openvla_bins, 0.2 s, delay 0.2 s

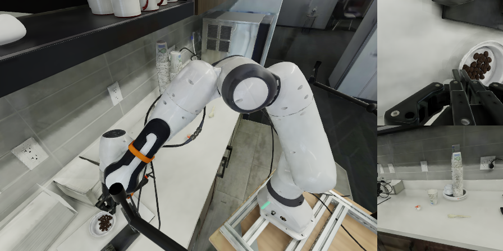R -299 335 686, -18 90 39, -47 27 -84, 2. Camera 758, 0 -74 -67

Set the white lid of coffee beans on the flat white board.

128 128 128 128 128 128 1
